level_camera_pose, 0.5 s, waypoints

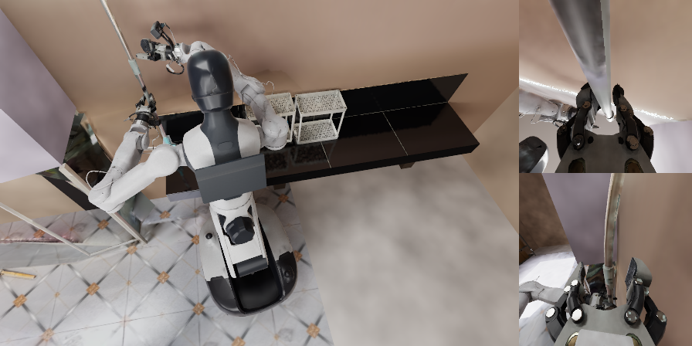R -515 706 1072, -99 -12 -3, -3 6 100, 76. L -572 967 1087, 13 -28 95, -99 -9 11, 21. Camera 1480, -1 84 54, 100 1 0
R371676518401488497497506600076 L357742522513472595401491511021

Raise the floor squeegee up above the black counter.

R353674519401488499498507600071 L357742522513473595401491511000
